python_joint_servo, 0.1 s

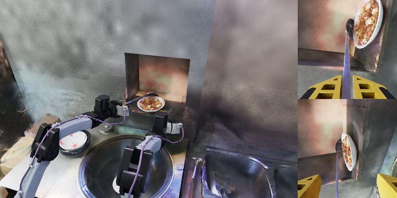R joints -3 107 82 9 -8 88, 574 -237 267, 96 9 -28, -28 -3 -96, 65. L joints -19 130 115 5 -1 77, 641 9 284, 93 -31 -18, -24 -15 -96, 8. Camera -302 -391 943, 83 22 -52, 26 -97 0
right.servo_j([-0.058, 1.873, 1.426, 0.164, -0.146, 1.530])
right.gripper.move(0.065)
left.servo_j([-0.336, 2.270, 2.009, 0.079, -0.012, 1.349])
left.gripper.move(0.008)

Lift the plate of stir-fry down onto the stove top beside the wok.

right.gripper.move(0.064)
left.servo_j([-0.350, 2.223, 1.959, 0.025, 0.009, 1.346])
left.gripper.move(0.000)
